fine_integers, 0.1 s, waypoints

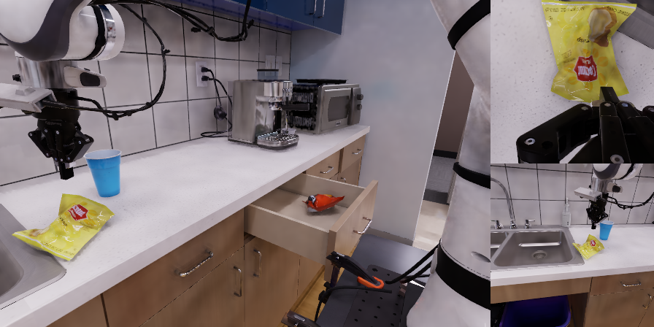R 679 179 321, 9 1 -100, 92 38 9, 0. Camera 87 394 508, 55 -78 -31, -82 -58 0
67895,17927,32104,17113,25469,852,36

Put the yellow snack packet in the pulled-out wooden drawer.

68913,19291,31485,17683,25497,894,0
